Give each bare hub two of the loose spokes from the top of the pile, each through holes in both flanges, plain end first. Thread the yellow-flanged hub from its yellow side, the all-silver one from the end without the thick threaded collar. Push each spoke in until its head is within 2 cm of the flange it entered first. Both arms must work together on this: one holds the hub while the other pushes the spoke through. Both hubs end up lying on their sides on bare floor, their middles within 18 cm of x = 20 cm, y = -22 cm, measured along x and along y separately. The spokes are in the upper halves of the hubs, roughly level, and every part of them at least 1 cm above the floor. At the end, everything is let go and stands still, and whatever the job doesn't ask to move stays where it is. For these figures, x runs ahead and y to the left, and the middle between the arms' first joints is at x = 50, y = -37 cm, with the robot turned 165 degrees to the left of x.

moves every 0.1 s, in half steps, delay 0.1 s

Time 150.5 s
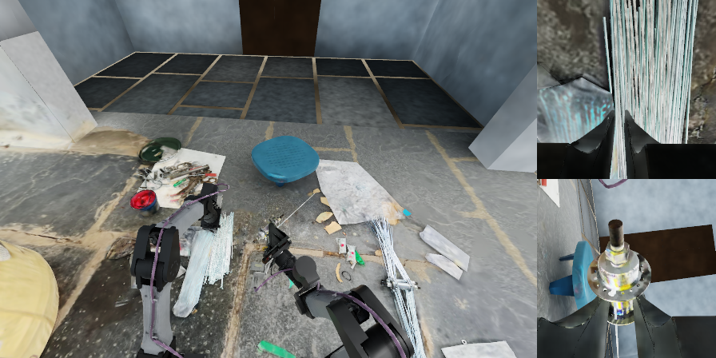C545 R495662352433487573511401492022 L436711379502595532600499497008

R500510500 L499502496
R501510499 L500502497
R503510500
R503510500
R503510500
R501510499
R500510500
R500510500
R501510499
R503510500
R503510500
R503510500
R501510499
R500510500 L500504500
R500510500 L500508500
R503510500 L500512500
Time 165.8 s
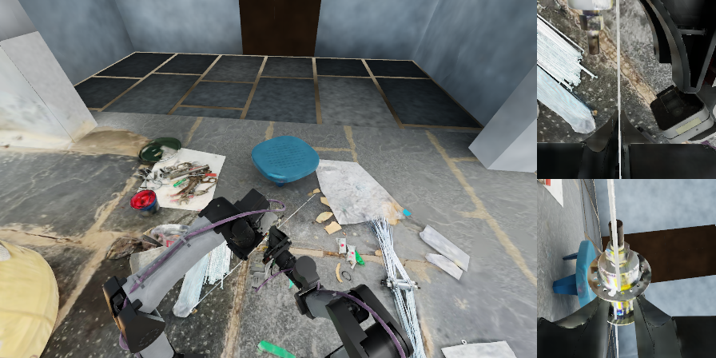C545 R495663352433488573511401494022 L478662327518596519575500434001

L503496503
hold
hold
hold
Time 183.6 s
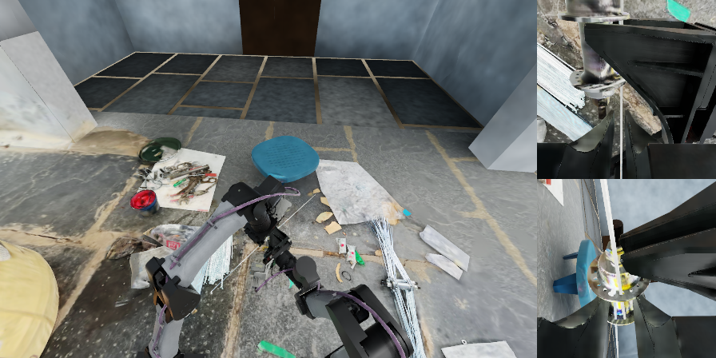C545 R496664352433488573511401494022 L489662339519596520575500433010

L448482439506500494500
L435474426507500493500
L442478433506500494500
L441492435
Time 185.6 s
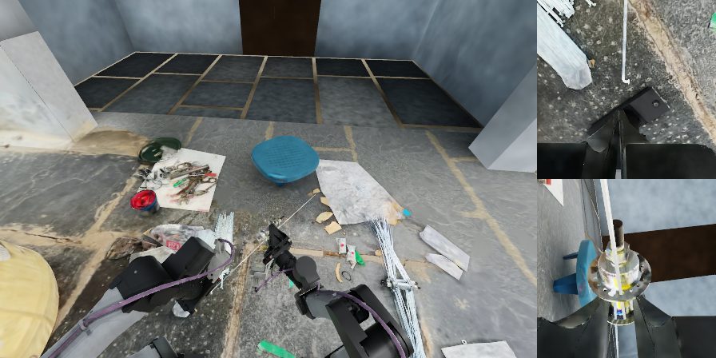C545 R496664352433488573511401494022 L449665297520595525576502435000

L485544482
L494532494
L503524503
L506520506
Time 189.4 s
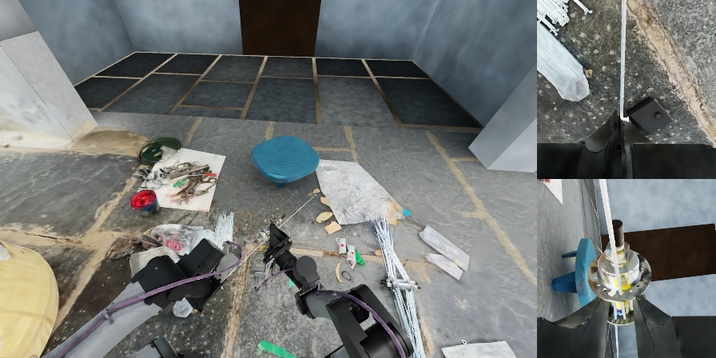C545 R497664352434488574510401493022 L452673300518596523575502434002

R493500496 L556476551506500489500
R484500493499494501490 L561474555507500487500
R480500489499490501490 L552476544504500490500
R482498490500492503490 L537482528500500492500
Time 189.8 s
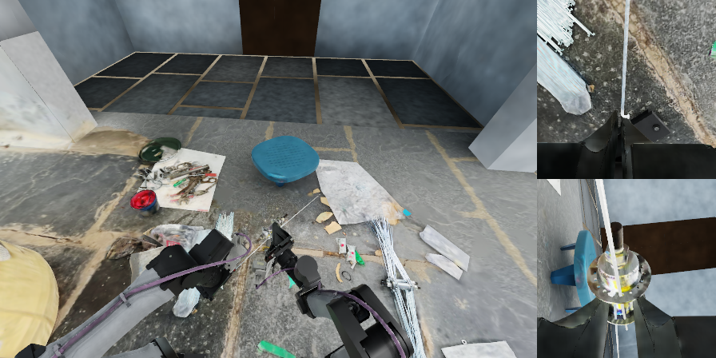C545 R499664353437489577509401493022 L458672306519595524575502434002

R479498487500490503490 L538482530501500490500
R475498486500486503490 L539480531503500489500
R472498486500484503490 L542480531503500489500
R469498483500482503490 L544480533504500487500
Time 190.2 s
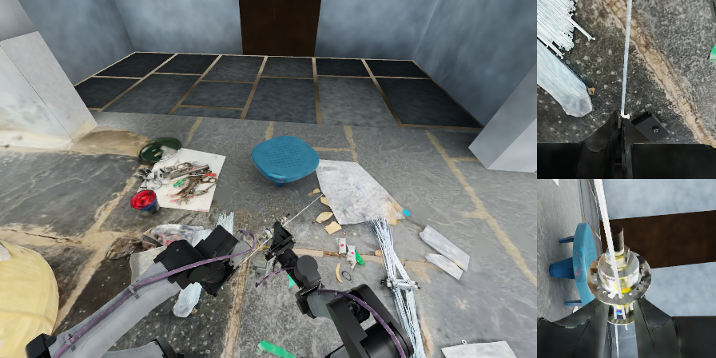C545 R500664354440489579509401492022 L460672309519595524575502434002

R469498483500482503490 L539480528504500490500
R465498481500482503490 L541480530504500490500
R463498480500480503490 L541480533506500489500
R463500480499480501490 L537482528504500490500
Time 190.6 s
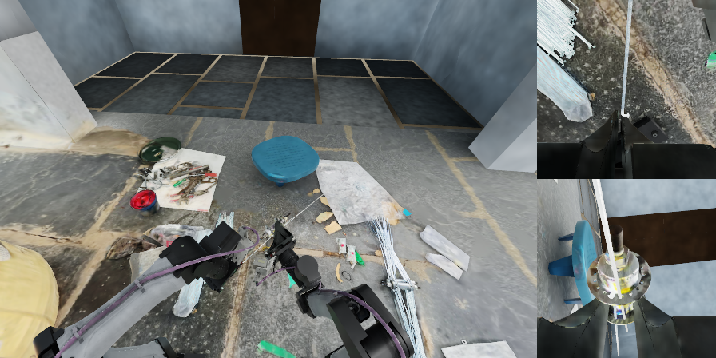C545 R501664355441489580509401492022 L461672311519595524575502434002

R460498480499480501490 L534482526504500490500
R459498479500478503490 L532480524506500489500
R458496477500478503490 L531480523506500489500
R458496477500478503490 L531480523506500489500
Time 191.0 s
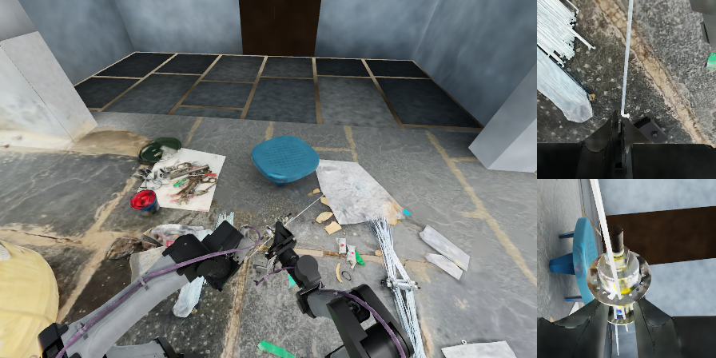C545 R502664355442489580509401493022 L462672311518596523575501434002

R458496477500478503490 L531480523506500489500
R458496477500478503490 L531480523506500489500
R458496477500478503490 L530480521506500489500
R458496477500478503490 L530480521506500489500
R456496476500476503490 L527482518504500490500
R465496481501480501490 L514488506
R482496490501490501490 L510492501
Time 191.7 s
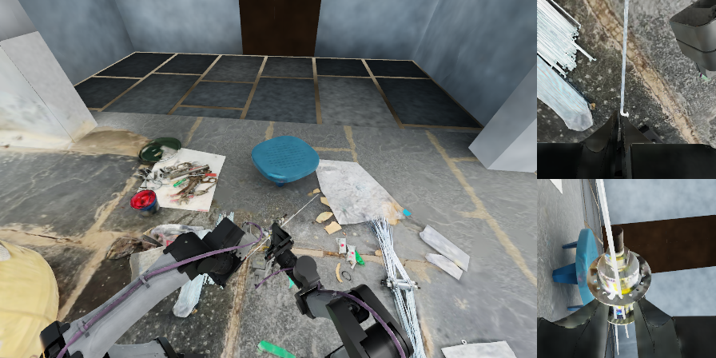C545 R498664353437489577509401494022 L465670314522594526575501434002

R484496490501490501490 L511492503
R484496490501490501490 L510492504
R484496490501490501490 L510492504
R484496490501490501490 L508492503
R484496490501490501490 L510492501
R486496491501492501490 L508492503
R486496491501492501490 L510492504
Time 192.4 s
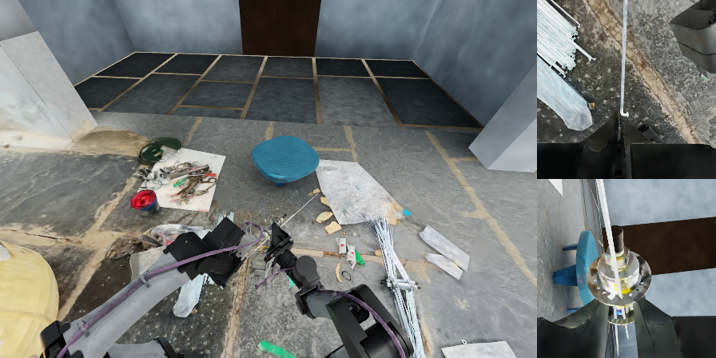C545 R498664353436489576510401494022 L465670314522594526575501434002

R487498493501492501490 L510492504
R487498493501494501490 L510492504
R487500493499494501490 L510492504
R489502494499494501490 L510492504
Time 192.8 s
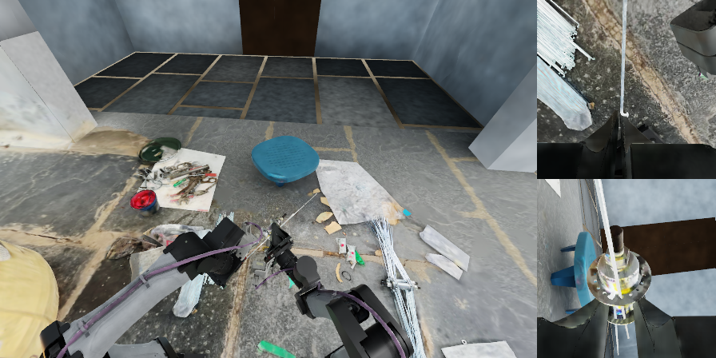C545 R498664353436488576510401493022 L465670314522594525575500434002

R489502494499494501490 L508492506
R489502494499494501490 L508494506
R489502494499494501490 L510494504
R489500494499494501490 L503492497506498492500
R489502494499494501490 L499492493511500486500
R489502494499494501490 L494492489513500484500
R489500494 L493496487507500490500
R493502496 L493504484507500490500
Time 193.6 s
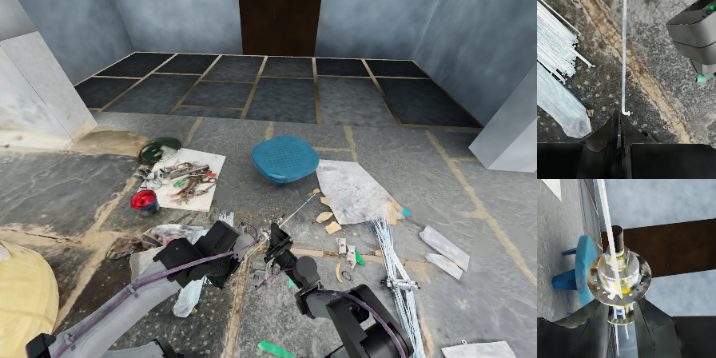C545 R497663352435488575512401494022 L465668313528591531575500434002

L492508483509498489500
L486506477511498486500
R504502504 L487506479504498490500
R511502509501508499490 L490508484
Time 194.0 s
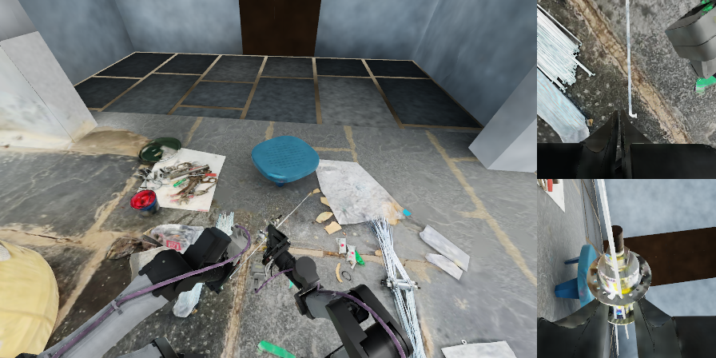C545 R494663351431488571512401494022 L464668312535585539575499434002

R517502511501510499490 L496514490
R518502513500512497490 L497516489
R518504513500512497490 L497516489493500501500
R518504513500512497490 L497516489493500501500
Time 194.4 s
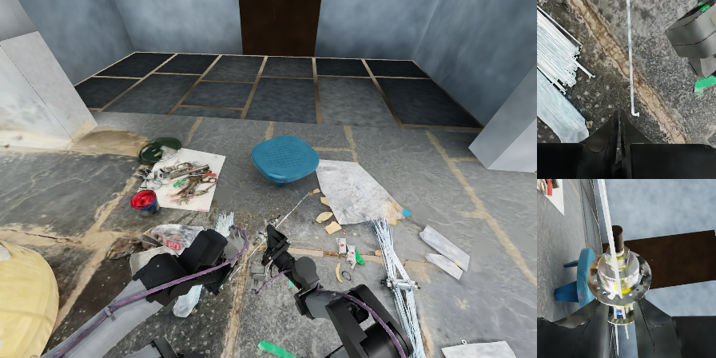C545 R494663350430487571512401494022 L464667312537584540575499433002

R518504513500512497490 L497516489493500501500
R518504513500512497490 L496516487493500501500
R518504513500512497490 L496516487494500503500
R518504513500512497490 L496516487494500503500
R517504511500510497490 L496516487494500503500
R516504510500510497490 L494516489494498503500
R514502509501508499490 L494516489494498503500
R511502509501506499490 L496514490494498503500
R510502507 L496514490494498503500
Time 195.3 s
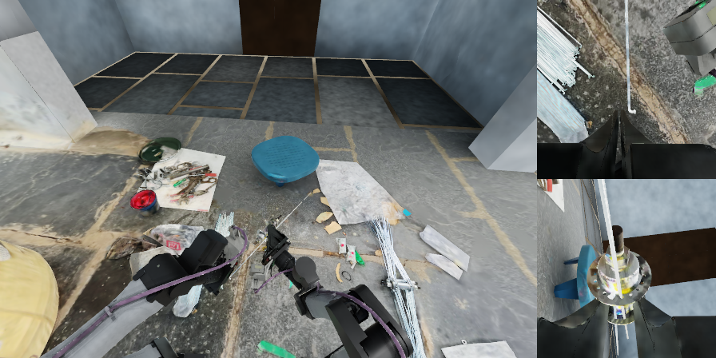C545 R494663351431488572512401494022 L464667312537584540575499434002

R510502507 L494514489494500503500
R510502507 L494514489494500503500
R510502507 L496514490494500503500
R508502506 L494514491
R508502506 L493514490494500503500
R508502506 L496514490
R508502506 L496514490494500503500
R508502506 L494514489494500503500
R508502506 L496514490
R508502506 L496514490494500503500
R507502504 L494514491
R507502504 L494514491494500503500
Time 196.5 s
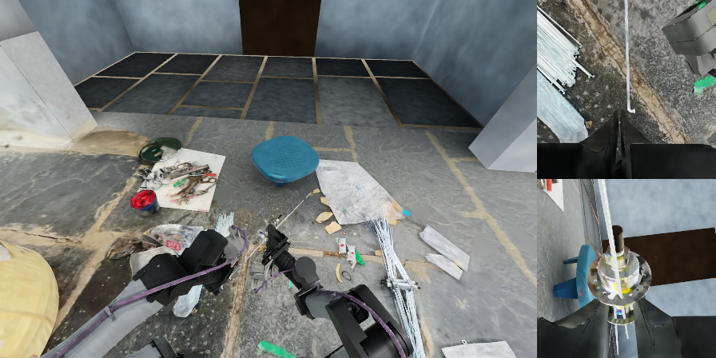C545 R494663351432488572511401494022 L464667312537584540575499434002

R507502504 L494514489494500503500
R507502504 L489514483493498501500
R507502504 L485514479493496501500
R507502504 L485514479493496501500
R504502504499504501490 L485516476494496500500
R503502503499506501490 L483520474493498501500
R501502501499506501490 L482520482496498504500
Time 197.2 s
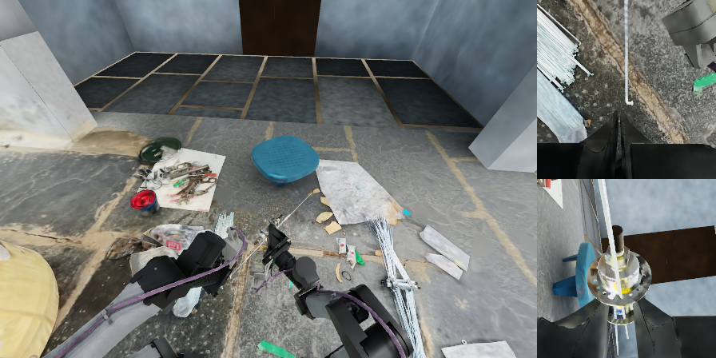C545 R495663351433488573511401493022 L463668311537584540575498434002

L484516490497498506500
R497502500499504501490 L489514494497498506500
R493502499 L493514496497498506500
R492502497 L496514499497498506500
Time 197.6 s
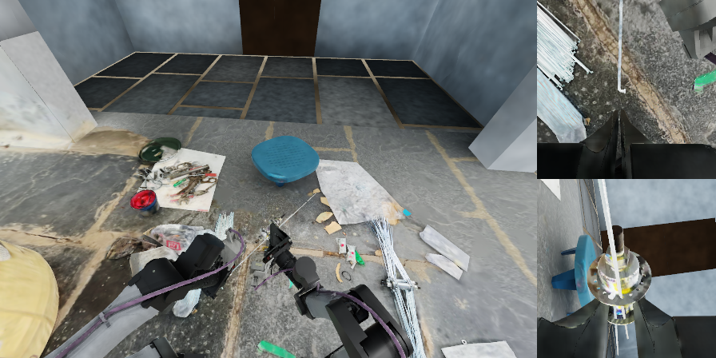C545 R497663352436487576511401493022 L463668310537584540576498434002

R490502496 L496514501497498506500
R490502496 L494514500496498504500
R489502494 L494512497496498504500
R489502494 L494510497496498504500
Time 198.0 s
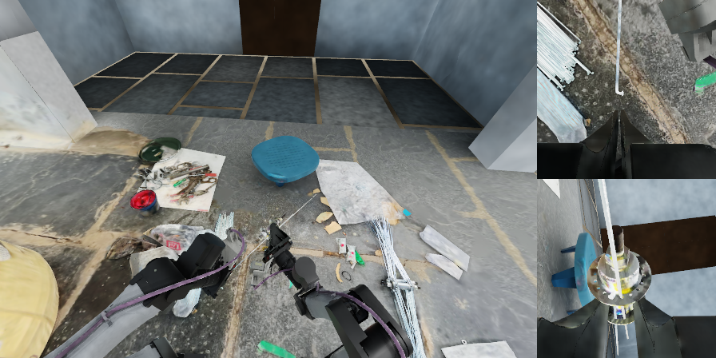C545 R497663352437487576511401493022 L463668311536584540576498435002

R489502494 L496510496496500504500
R489502494 L496510496496500504500
R489502494 L496510496
R492502497 L494510494
R496502499 L494510494
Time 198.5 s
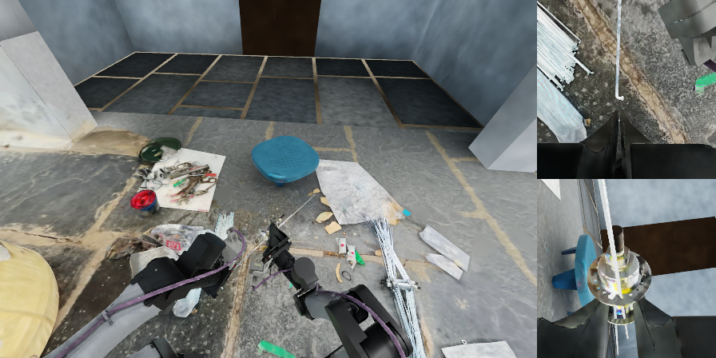C545 R496663352436487576511401493022 L463669311536584540576498435002

L494510494
L494510494
L496510496
L496508496
L496508496
L496508496
L496508496
L496508496
L496508496
L494508494
L496508496
L497506497
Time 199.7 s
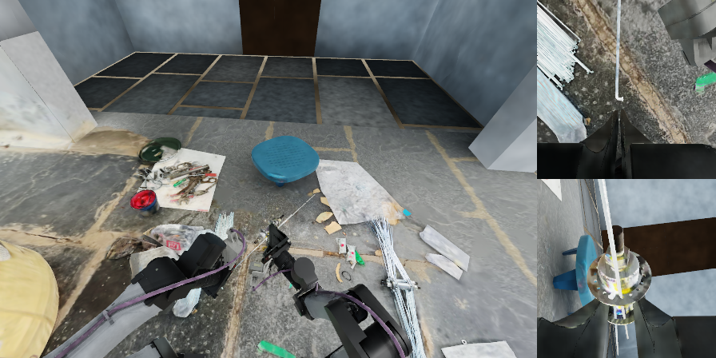C545 R496664352436488576511401493022 L463669310536585539576498435002

L497506497
L497506497
L497506497
L497506497
L497506497
L506504506
L514502517499498501500
L523498526
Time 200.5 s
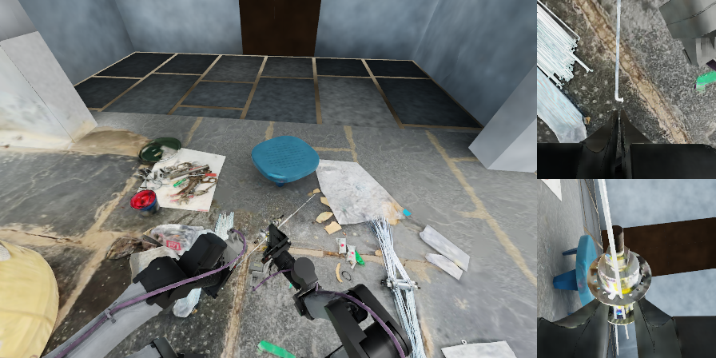C545 R496664352436488576511401493022 L463670310534586538576499435002

L528488531
L537474540507498493500
L539464545511498492500
L537464543511498492500
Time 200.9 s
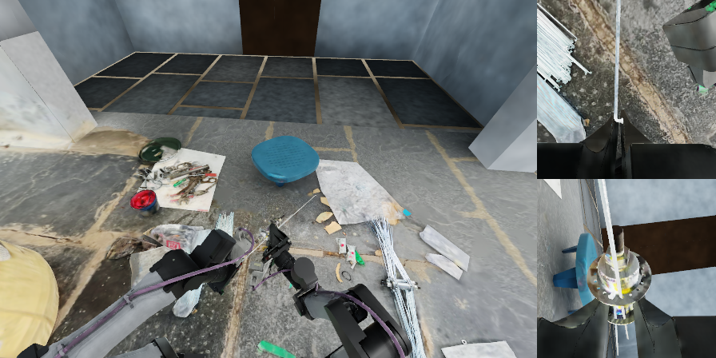C545 R496664352437488577511401493022 L465673313531588535576499435002

R493498496 L534464540511498492500
R487498493 L534462540510498490500
R492498494 L530464535510496490500
L525468531509498492500
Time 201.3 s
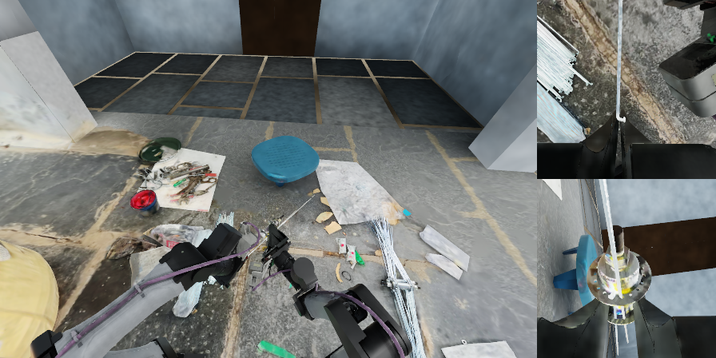C545 R495664352436488576511401494022 L469673317532588535576499435002

R506498503 L525468528509498492500
R506498503 L527468530509498492500
R506498503 L527468527509498492500
R507498504 L523468526509498492500
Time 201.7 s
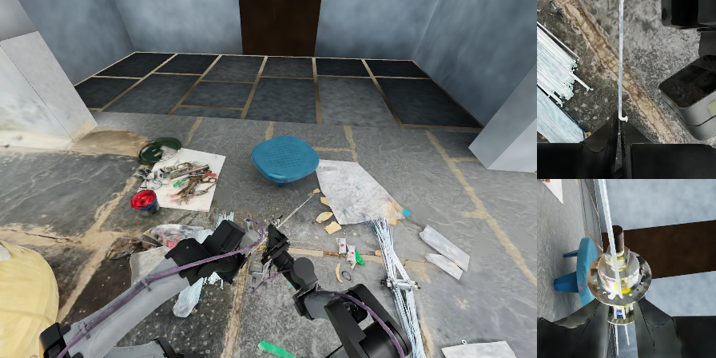C545 R495664352435488575511401494022 L471673319532588535576499435002

R507498504 L518468521509498492500
R506498503 L517468520509498492500
R506498503 L517468517509498492500
R506498503 L517468517509498492500
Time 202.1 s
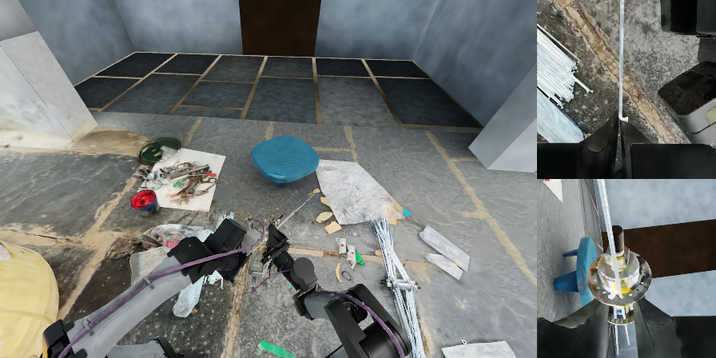C545 R495664352435488575511401494022 L471673320532588535576499435002

R506498503 L517468517509498492500
R506498503 L515468518509498492500
R506498503 L514468517509498492500
R506498503 L511476511507498493500
R506498503 L510480510506498494500
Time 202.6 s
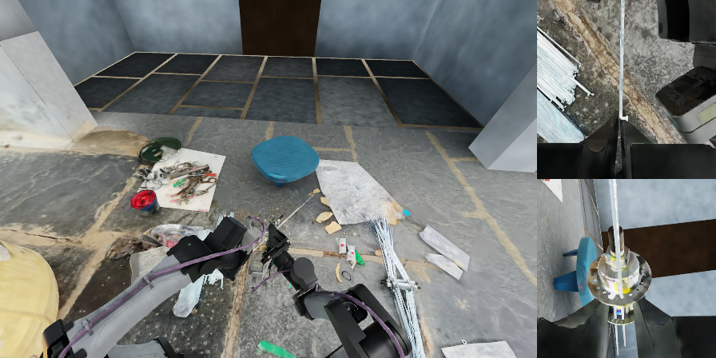C545 R495664352435488575511401494022 L472671321533587536576499435002

R504498501 L510482510506498494500
R504498501 L508482511506498494500
R504498501 L508480511506498494500
R504498501 L508482511506498494500
L508482509506498494500
L508482509506498494500
L508482509506498494500
L507482510506498494500
L507482510506498494500
L507482507504498496500
L507482507504498496500
L507484507504498496500
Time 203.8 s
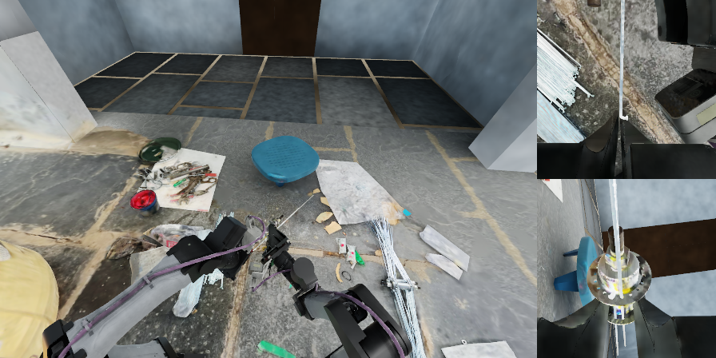C545 R495664352435488575511401494022 L473671321533587537576498435002

L504486507
L504488507
L504486507
L510486507
L516486510501498493500
L530486527500498494500
L544486541500498494500
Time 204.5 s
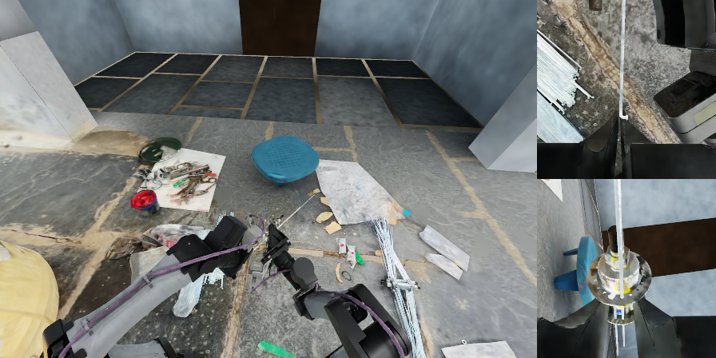C545 R496664352436488576511401494022 L473670322534586537576498435002

L551486548500498494500
L547486541500498494500
R496500499 L539486534501500493500
R493500496 L530484524501500493500
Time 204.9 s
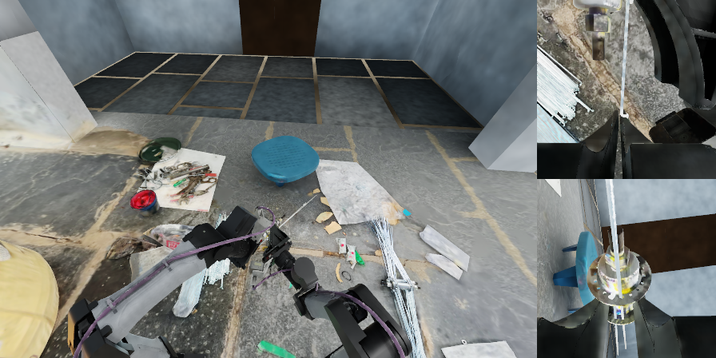C545 R497664353438488578511401494022 L479670329533587536577498436002

R486500491 L528484523503500492500
R480500489501492499490 L530484524503500492500
R480500489501492499490 L530484524501500493500
R477500489501490499490 L530484524503500492500
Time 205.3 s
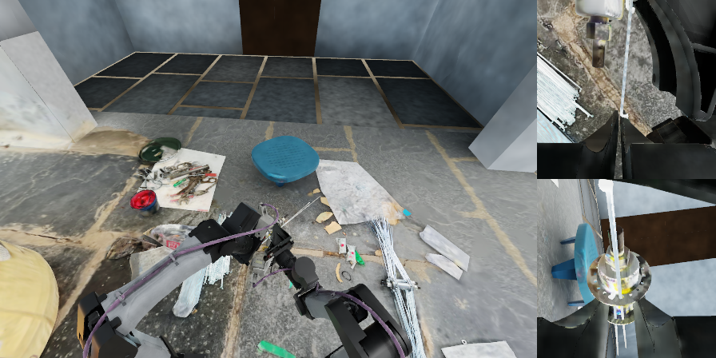C545 R499664354441488580511401493022 L482670331533587536576497436002

R472500486501486499490 L531482526503500492500
R472500486501486499490 L530484521503500492500
R472500486501486499490 L532484524503500492500
R469500483501484499490 L527484521506500492500
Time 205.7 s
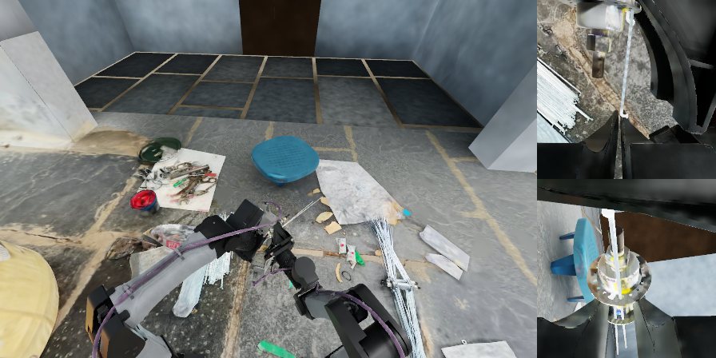C545 R500664354443488582512401493022 L483670333533588535576497435002

R466500483501482499490 L524484518506498492500
R463500480503480497490 L521484516506498492500
R463500480503480497490 L521484516506498492500
R465500481501482499490 L520484514506500492500
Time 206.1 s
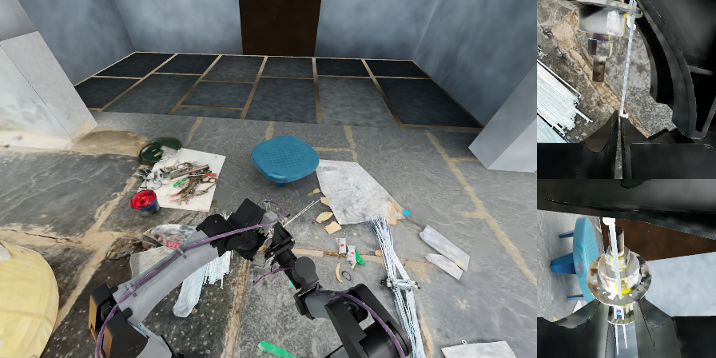C545 R500664354444488582512401493022 L484670333533588535577497436002

R465500481501482499490 L520484514504500493500
R466500483501482499490 L518484516504500493500
R466500483501482499490 L518484516504500493500
R466500483501482499490 L518484513504500493500
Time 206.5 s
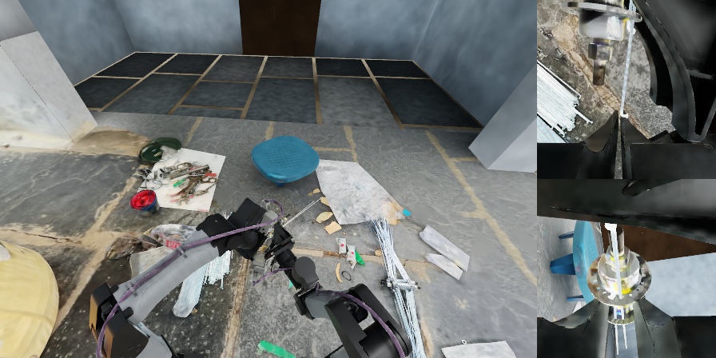C545 R500664354443488582512401493022 L484670334533587535577497436002

R466500483501482499490 L517484511504500493500
R466500483501482499490 L517486511504500493500
R468500484500484497490 L517486511504500493500
R472502486500486497490 L516486513504500493500
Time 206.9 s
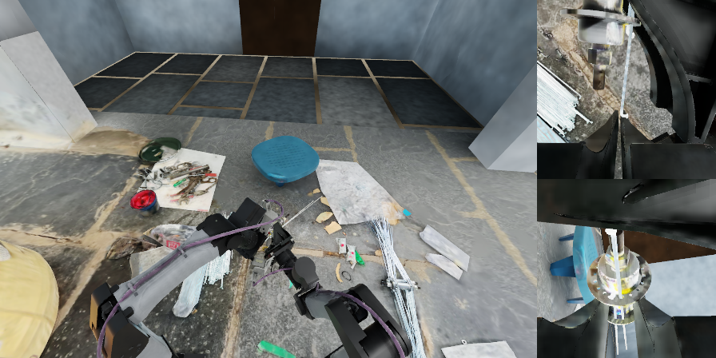C545 R500664354442487581512401493022 L484670334533587535577497436002

R473500487501486499490 L517486511504500493500
R475502486501488499490 L517484511504500493500
R476502487500488497490 L517486511504500493500
R477502489500490497490 L516486513504500493500
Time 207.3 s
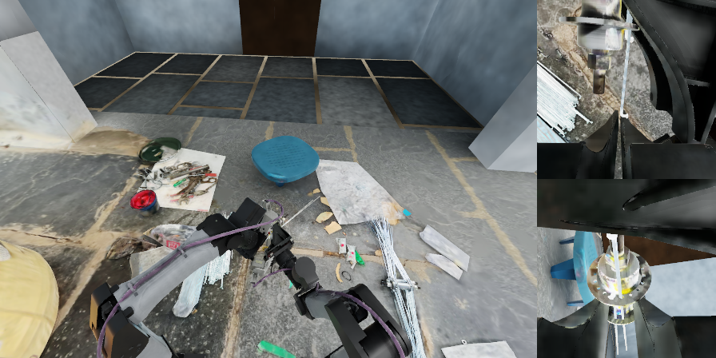C545 R499663354441487580512401493022 L484670334533587535577497436002

R477502489500490497490 L517486511504500493500
R479502490500490497490 L517486511504500493500
R482502490501492499490 L517486511504500493500
R482502490501492499490 L516486513504500493500
